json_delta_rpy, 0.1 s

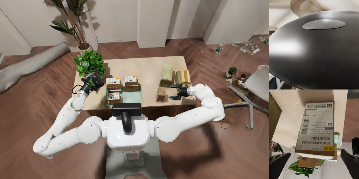R 391 -331 161, 27 77 -57, -96 25 -11, 81. L 442 267 345, 89 -46 7, -22 -54 -81, 50. Camera -199 -46 1256, 49 1 -87, 0 -100 -2

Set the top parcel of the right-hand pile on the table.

{"right": {"position": {"x": 0.4, "y": 0.2, "z": 0.0}, "rotation": {"roll": -0.1, "pitch": 0.1, "yaw": 0.1}, "grip": 1.00}, "left": {"grip": 0.06}}
